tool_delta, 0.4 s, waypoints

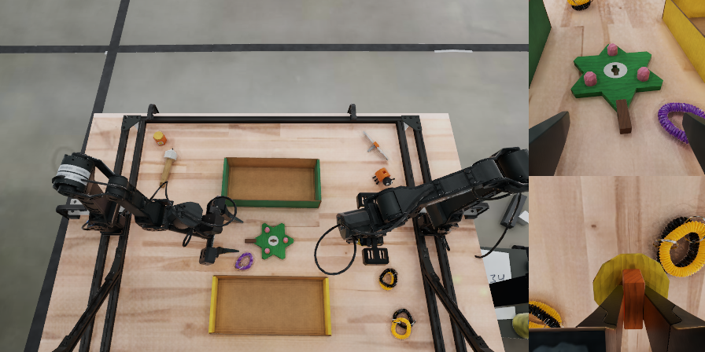R 265 966 253, -1 100 0, 1 0 100, 12. L -91 998 261, 87 48 -10, -12 0 -99, 79. Camera 1047, -1 91 41, 100 1 0

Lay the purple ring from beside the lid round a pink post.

R500500500500500500488 L507522506474462531501
